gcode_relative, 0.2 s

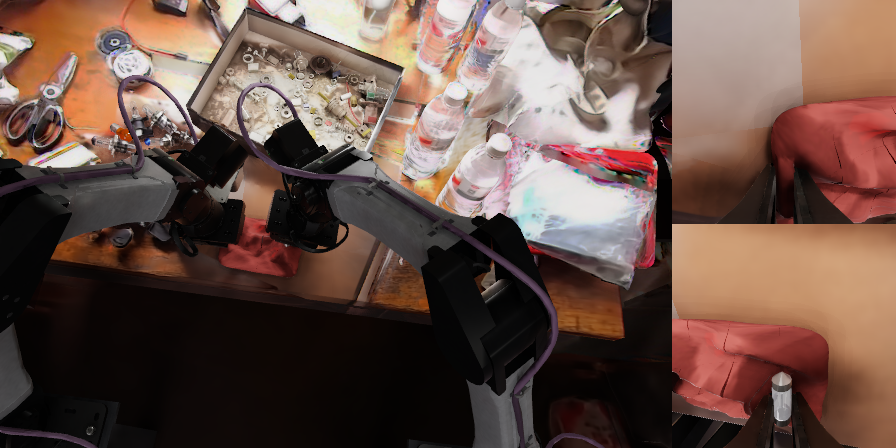R 310 8 37, 0 22 -98, -4 -98 -22, 9. L 309 111 13, 13 -22 -97, -4 -97 22, 9. Camera 2 -2 850, 39 -7 -92, 11 -99 12

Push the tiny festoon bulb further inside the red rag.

T1 G91 G1 X0.2 Y1.3 Z-4.5 A0.0 B0.0 C0.0 S6.5
T2 G91 G1 X0.0 Y0.0 Z0.0 A0.0 B0.0 C0.0 S5.9
